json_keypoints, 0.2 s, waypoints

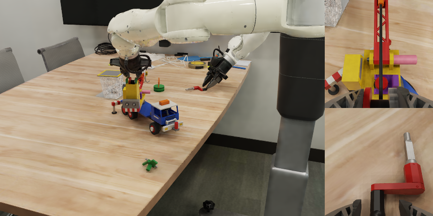R 385 -454 20, 52 48 -70, 72 -69 6, 27. L 572 -15 175, 19 -61 -77, -96 -29 -1, 28. Camera 47 1043 529, 33 -86 -38, -93 -36 -1
{"right": {"points": [322.1, -511.4, 104.1, 367.8, -437.3, 18.2, 401.7, -470.0, 21.0]}, "left": {"points": [549.7, 57.6, 267.1, 549.2, -22.3, 174.4, 595.1, -8.6, 174.8]}}

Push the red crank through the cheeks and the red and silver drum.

{"right": {"points": [325.1, -508.6, 100.2, 370.7, -434.5, 14.1, 405.0, -467.6, 17.0]}, "left": {"points": [549.7, 57.6, 267.0, 554.9, -20.5, 174.2, 589.3, -10.2, 174.5]}}
